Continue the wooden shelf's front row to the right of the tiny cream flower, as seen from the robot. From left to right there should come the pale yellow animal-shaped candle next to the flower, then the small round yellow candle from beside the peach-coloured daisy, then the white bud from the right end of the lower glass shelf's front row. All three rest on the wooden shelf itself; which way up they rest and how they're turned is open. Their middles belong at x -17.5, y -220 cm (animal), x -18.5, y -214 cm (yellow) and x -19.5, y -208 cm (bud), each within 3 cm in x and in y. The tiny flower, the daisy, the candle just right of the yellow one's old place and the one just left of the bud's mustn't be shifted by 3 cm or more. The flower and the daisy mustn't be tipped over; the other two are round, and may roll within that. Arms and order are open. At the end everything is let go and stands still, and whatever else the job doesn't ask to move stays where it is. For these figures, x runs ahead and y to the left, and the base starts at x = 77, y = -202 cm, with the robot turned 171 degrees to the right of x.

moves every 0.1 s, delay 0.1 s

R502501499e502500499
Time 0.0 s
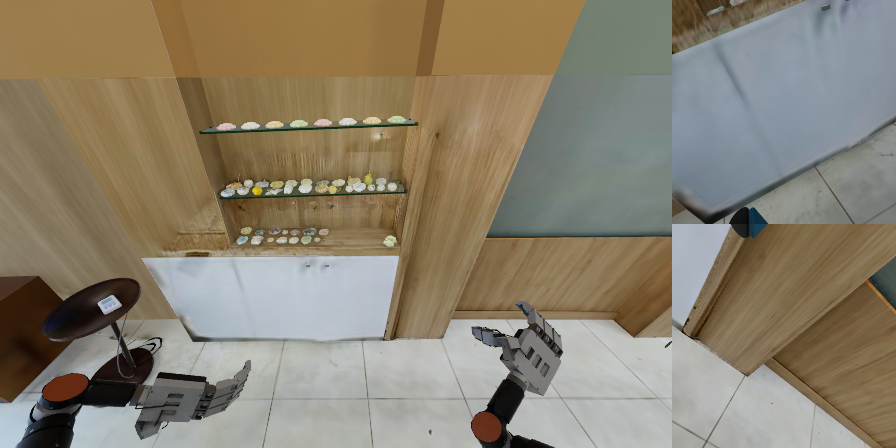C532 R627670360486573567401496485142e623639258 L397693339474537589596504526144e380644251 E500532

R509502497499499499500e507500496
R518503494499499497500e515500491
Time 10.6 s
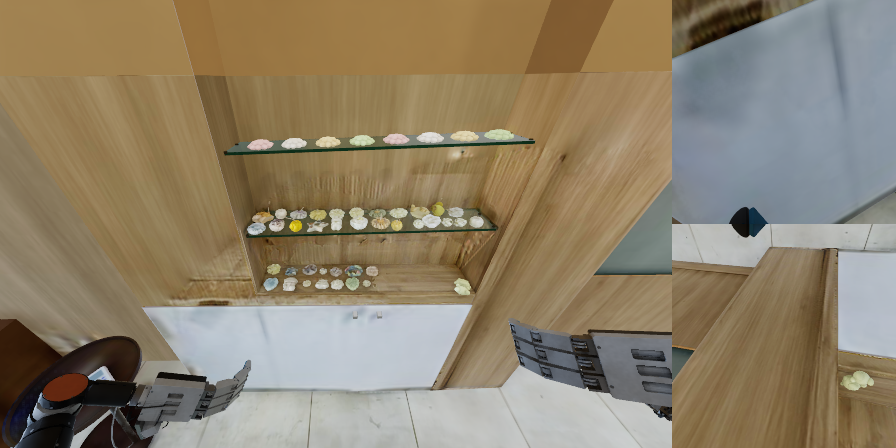C532 R636626315553557563576501435140e673518251 L393689336473537589596504528145e378641248 E500532

B506504500
hold
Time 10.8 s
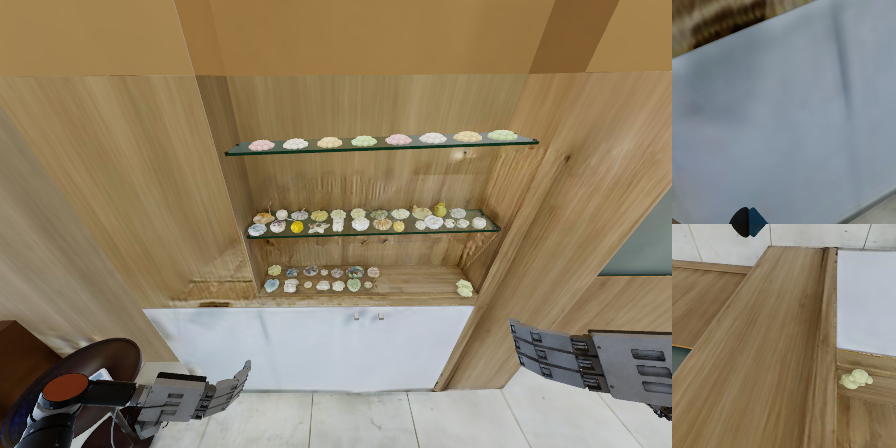C532 R632624311554557562575501434140e668516246 L389687336475537589596504526145e373639248 E500532

hold
hold
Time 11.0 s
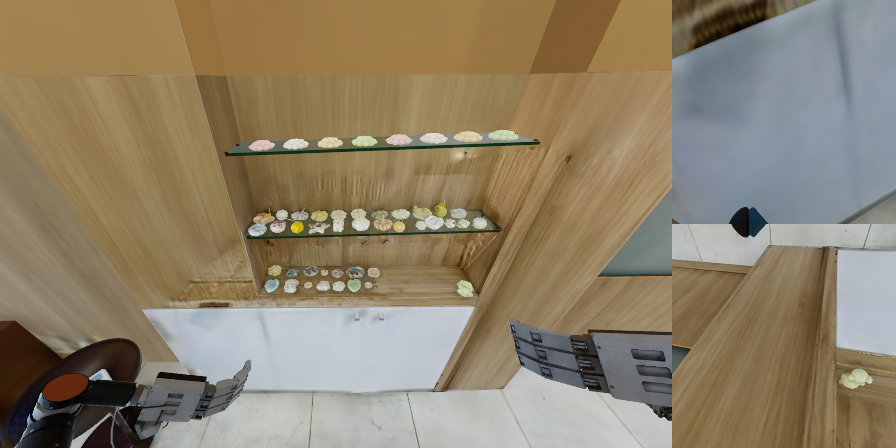C532 R633624311554557562575501434140e668516246 L390687335475537589596504526145e373639248 E500532

hold
R496501506501501502460
R492502512501502505460
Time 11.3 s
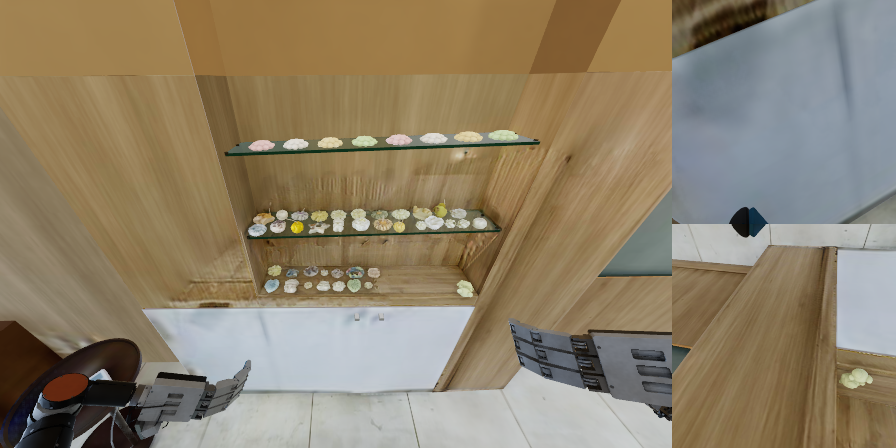C532 R632624312554557562574502433095e669517247 L390687335475537589597504526145e373639248 E500532

R484506522502504510475
R476508532503506513471e505522536
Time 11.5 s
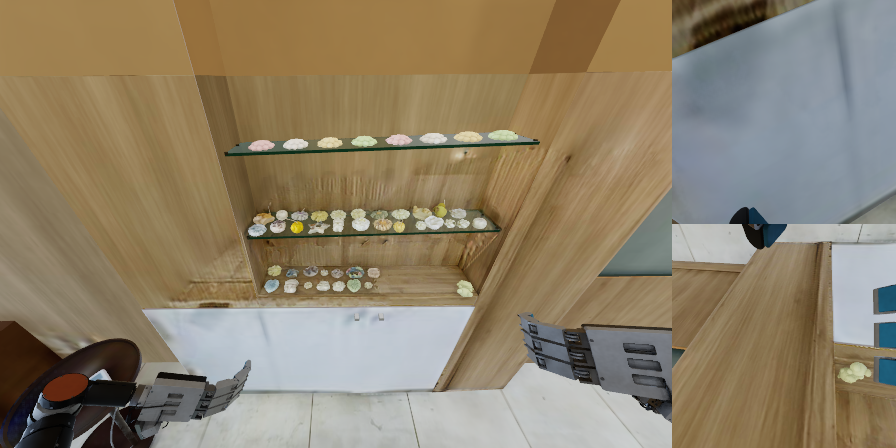C532 R630624315552558562573507432083e670519249 L390687336475537589597504526145e373639248 E500532

R472511537502507516500e500526547
R469512541502507517500
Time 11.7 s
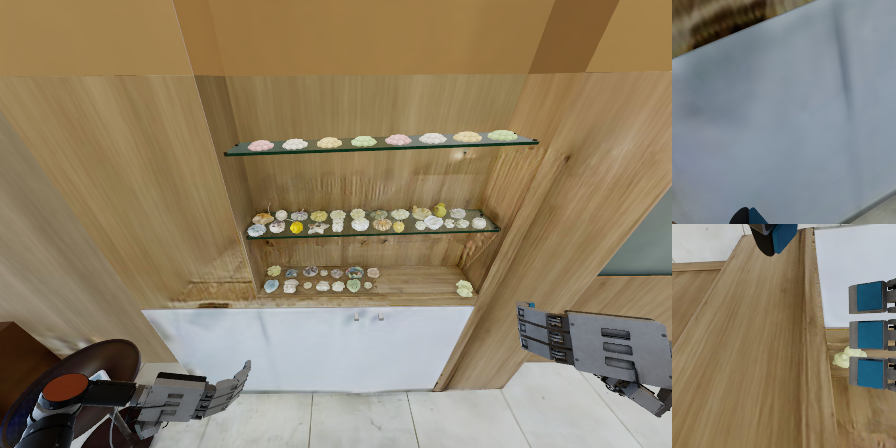C532 R624625324548562562568517429064e671524258 L389687335474537589596504526145e373639248 E500532

R474512542501506513500
R478511543501504510500
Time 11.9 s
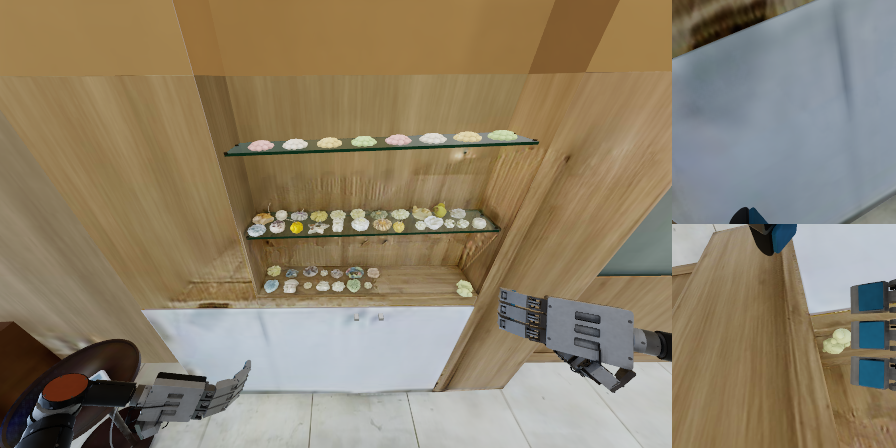C532 R618627334544566561562527426065e670530268 L389687335474537589596504526145e373639248 E500532

R480508547501503508500
R482507548501502506500
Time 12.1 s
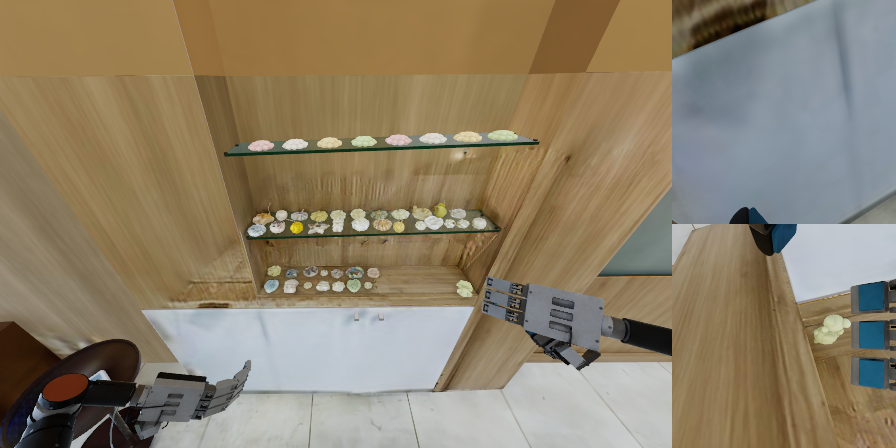C532 R613629344541569560557532425066e667535277 L389687335474537589596504526145e373639248 E500532

R483505545502502506500
R484505541501502505500
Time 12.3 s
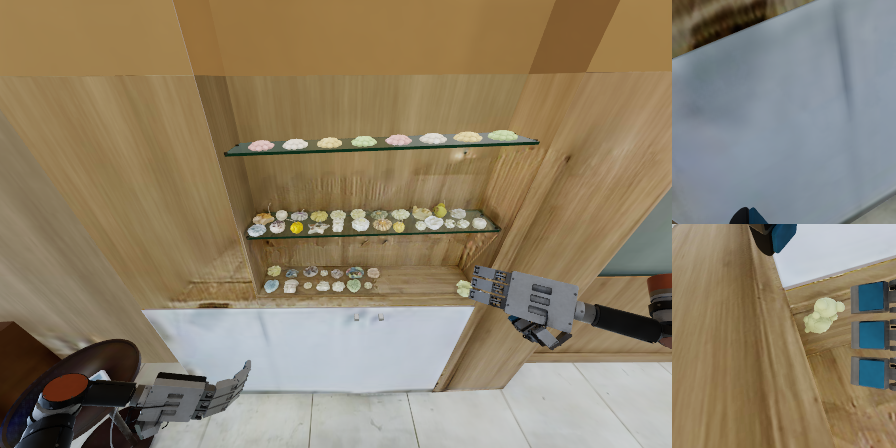C532 R610630354539570560554535424066e662539284 L389687335474537589596504526145e373639248 E500532

R488504529500501503500
R492502518501501502500
